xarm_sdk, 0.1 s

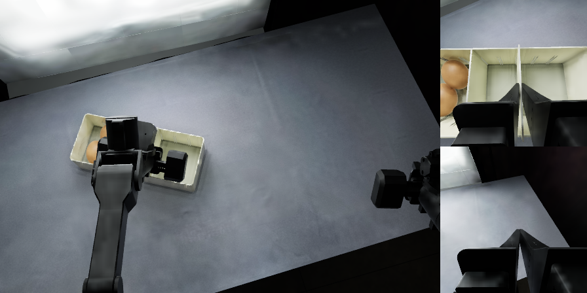R 337 -353 274, 71 -22 -67, -29 -96 1, 0. L 559 100 73, 46 -24 -86, -45 -89 0, 1. Camera 225 29 974, 32 -9 -94, -26 -97 0
right.set_servo_cartesian([337.5, -353.3, 274.2, 179.6, -47.8, -16.4])
right.set_gripper_position(0)
left.set_servo_cartesian([558.7, 100.1, 72.9, 179.7, -31.2, -26.7])
left.set_gripper_position(6)

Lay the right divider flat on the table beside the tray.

right.set_servo_cartesian([337.4, -353.5, 274.3, 179.7, -47.7, -16.4])
left.set_servo_cartesian([558.7, 100.0, 83.8, 179.6, -31.3, -26.7])
left.set_gripper_position(0)
